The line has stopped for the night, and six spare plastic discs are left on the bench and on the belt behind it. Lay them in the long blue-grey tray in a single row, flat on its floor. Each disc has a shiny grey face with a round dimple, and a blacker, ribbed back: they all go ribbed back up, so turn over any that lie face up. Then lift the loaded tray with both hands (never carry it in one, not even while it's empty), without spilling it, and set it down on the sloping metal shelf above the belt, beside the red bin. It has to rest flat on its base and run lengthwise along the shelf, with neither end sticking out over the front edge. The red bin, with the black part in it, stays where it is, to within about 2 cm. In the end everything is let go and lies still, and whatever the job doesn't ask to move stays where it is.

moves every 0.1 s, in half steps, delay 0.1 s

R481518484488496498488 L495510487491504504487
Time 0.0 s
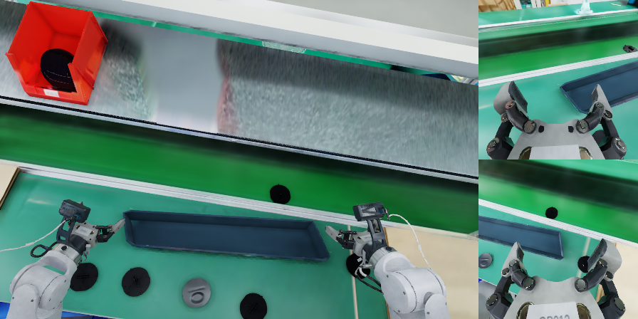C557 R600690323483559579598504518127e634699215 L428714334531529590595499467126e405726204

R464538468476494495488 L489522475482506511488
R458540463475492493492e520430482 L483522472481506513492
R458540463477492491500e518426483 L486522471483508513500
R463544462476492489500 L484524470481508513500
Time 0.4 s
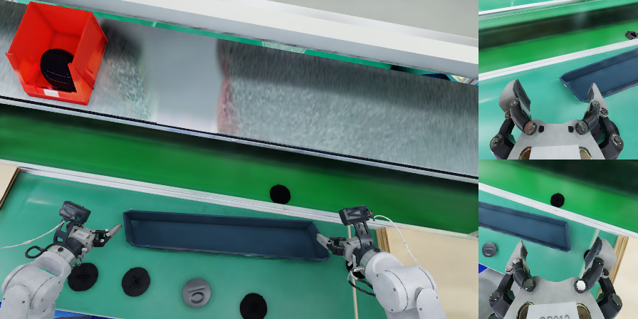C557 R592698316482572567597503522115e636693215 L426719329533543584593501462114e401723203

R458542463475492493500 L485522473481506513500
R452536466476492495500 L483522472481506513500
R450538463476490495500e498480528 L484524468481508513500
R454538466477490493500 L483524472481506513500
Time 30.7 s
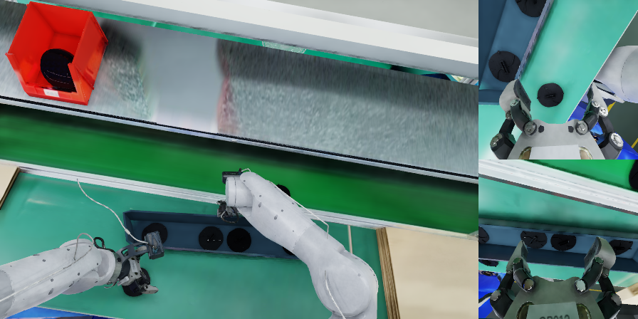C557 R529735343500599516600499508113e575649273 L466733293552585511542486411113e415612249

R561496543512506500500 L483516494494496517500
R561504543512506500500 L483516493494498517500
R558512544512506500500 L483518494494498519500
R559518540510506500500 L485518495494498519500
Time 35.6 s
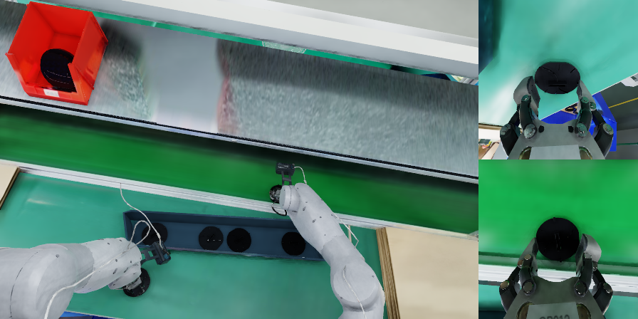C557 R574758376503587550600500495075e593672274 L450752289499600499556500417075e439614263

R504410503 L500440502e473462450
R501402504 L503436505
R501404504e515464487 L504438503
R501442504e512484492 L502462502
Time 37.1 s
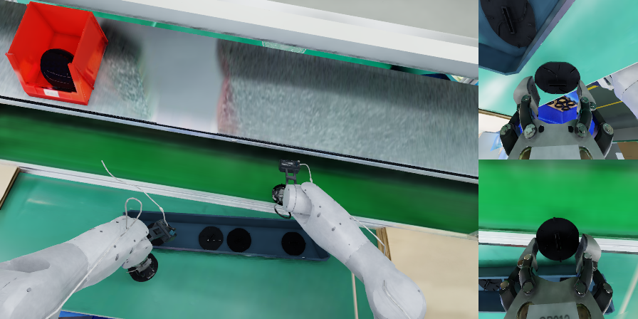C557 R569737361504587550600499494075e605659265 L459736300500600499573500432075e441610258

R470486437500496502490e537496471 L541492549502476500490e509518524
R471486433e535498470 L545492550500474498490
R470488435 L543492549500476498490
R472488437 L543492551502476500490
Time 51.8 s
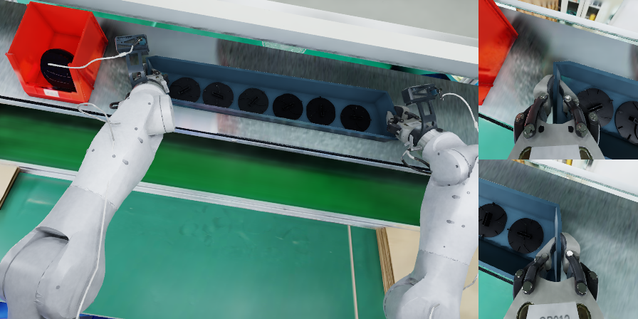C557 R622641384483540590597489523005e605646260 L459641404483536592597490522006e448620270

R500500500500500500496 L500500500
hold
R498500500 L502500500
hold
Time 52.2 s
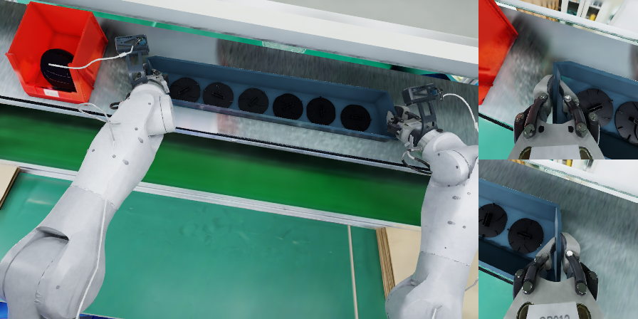C557 R622641384484540590597489522005e606646259 L459641404483536592597489522006e448620270

hold
hold
R498500500500500500534 L500500500502502500533
R498500500500500500534 L500500500502502500533
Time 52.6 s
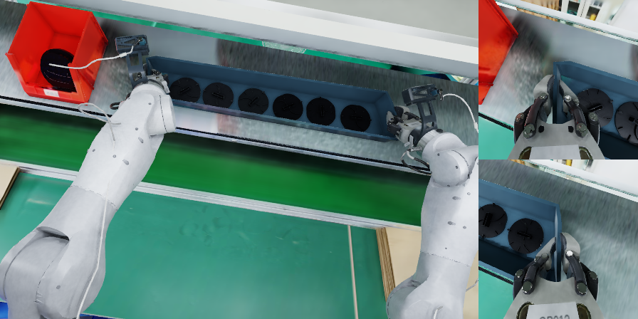C557 R623640384484540590597489522022e606646259 L458640404482535592597490523022e448620270

R496502501500498500526 L504504499498502500525
R491506502500498500507 L510508500498502500507
R496506501 L508504500
L504504499
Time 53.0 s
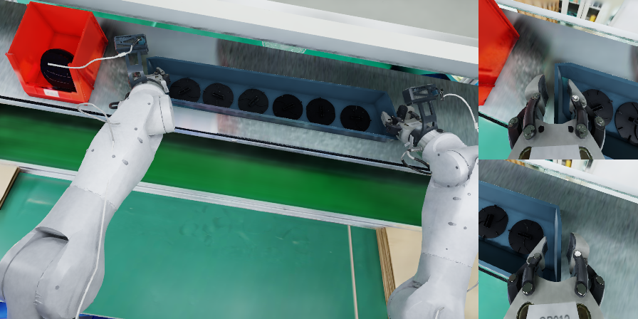C557 R622641384483540590597489522038e607646258 L458641404483535592597490522037e448620269

hold
R502478478 L503474474
R504456458 L506452450
R507444446 L511438437
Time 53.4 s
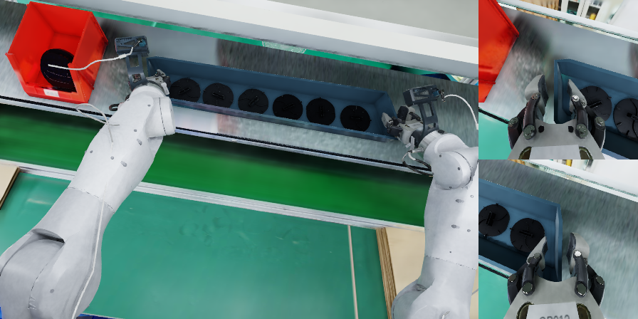C557 R623637380484540590597490522038e610645255 L459637399483536592597490522037e447616266

R504450448 L511446437
R505456444 L513456437
R508458440 L511460435
R506466448 L511470445
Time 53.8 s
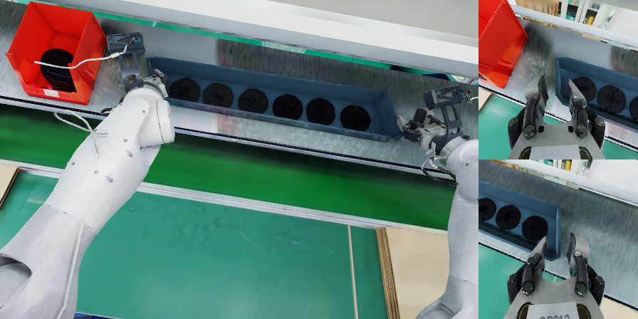C557 R624628369484540590597490522038e616642246 L461628387483536592597490522037e444608255

R505472454500500500540 L510472451500500500540
R504476460500500500540 L509474453500500500540
R504480472500500500540 L507480467500500500540e487488475
R501484476500500500540 L503488476500500500540e489492484
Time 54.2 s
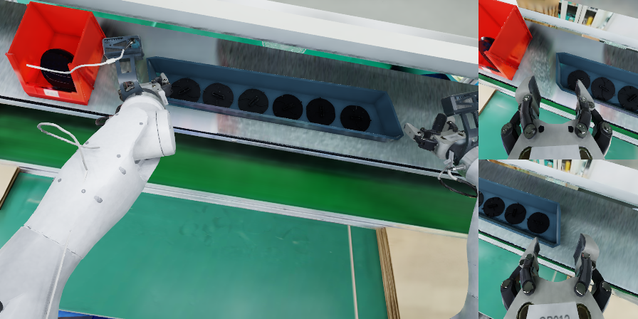C557 R626624361484540590597489522081e619641240 L463623378483535592597490522081e443604248

R501484474500498500540 L504494480498500500540
R503484474502498500531 L504490482500500500530
R500486480502500500515e510508492 L503492486500500500514
R499490484500500500505 L502496488500500500505
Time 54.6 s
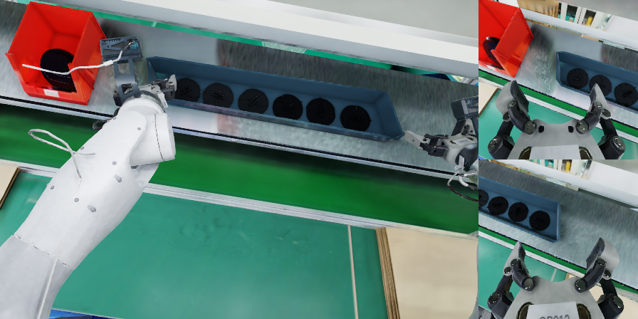C557 R627621356485540590597489521125e621641237 L463621375483536592597490522125e441602245

R494490489 L502496490
R498494489 L502496490
R500492488 L500496492
R500492488 L500496492
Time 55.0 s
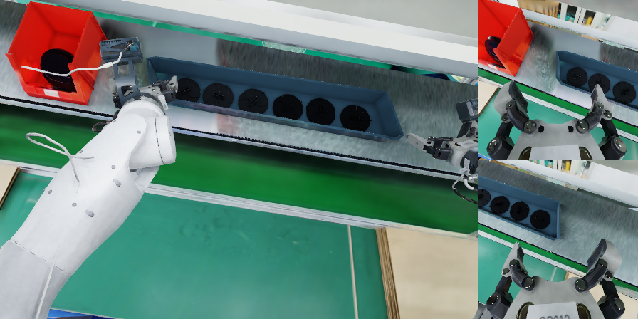C557 R627619354484540590597489522126e622641236 L464620373483536592597490522125e442602243

R500492488 L500496492e511494488
R499496494 L501498494e512496490
R496498497
hold
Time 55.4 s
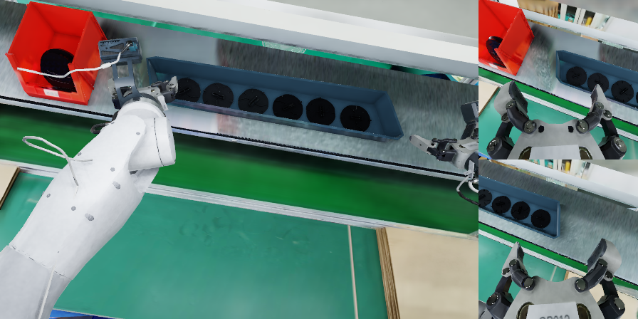C557 R627619353484540590597489522126e622641236 L464620372483536592597489522125e442601242

hold
hold
hold
hold
hold
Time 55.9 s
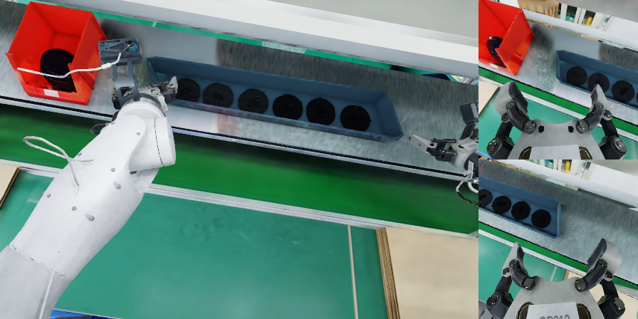C557 R627619353484540590597489522126e622641235 L464620372483536592597490522125e442601242

hold
hold
hold
hold
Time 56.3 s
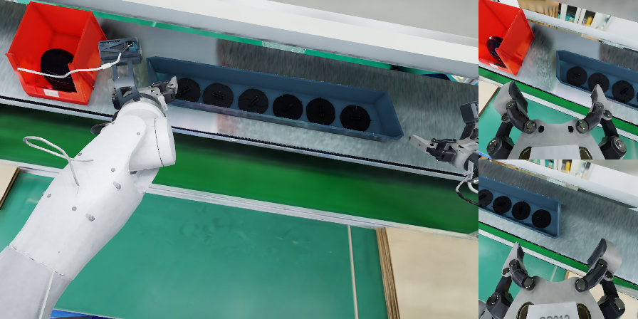C557 R626619353483540590597489522126e622642235 L464620372483536592597490522125e443601242

hold
hold
hold
hold
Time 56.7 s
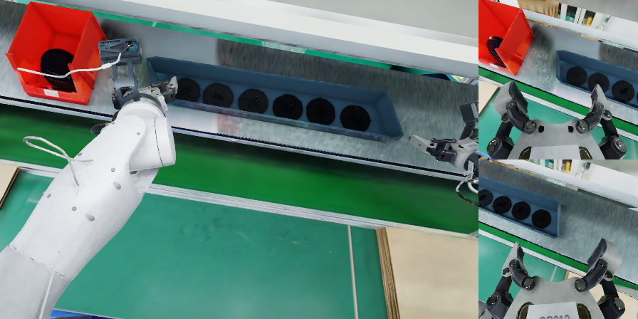C557 R626618353483540590597489522126e622642235 L464620372483536592597490522125e443601242

done
